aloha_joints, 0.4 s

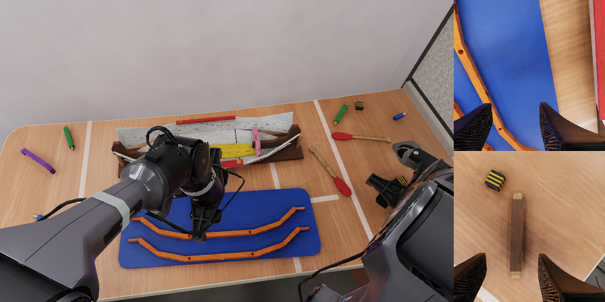R joints -51 87 -37 3 25 -2, 185 -375 45, 22 -26 -94, -77 -64 -1, 50. L joints -29 86 -47 -10 46 -96, 231 -4 77, 11 -19 -98, 95 -28 16, 45. Camera -31 6 646, 56 -7 -83, -12 -99 0
[-0.506, 1.492, -0.814, -0.172, 0.796, -1.679, 0.45, -0.897, 1.513, -0.645, 0.056, 0.441, -0.042, 0.50]

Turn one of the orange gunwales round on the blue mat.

[-0.593, 1.515, -0.775, -0.264, 0.821, -1.964, 0.45, -0.897, 1.513, -0.644, 0.056, 0.441, -0.043, 0.50]
